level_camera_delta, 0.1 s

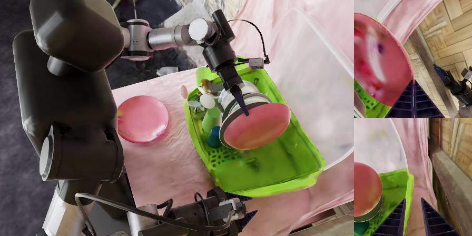R 190 728 165, 90 29 32, 29 15 -94, 31. L 208 710 431, 45 31 -84, -30 -83 -46, 3. Camera 1026, 0 86 50, 100 0 0

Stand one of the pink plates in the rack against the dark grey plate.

R500500500500500500499 L502524495505500502497
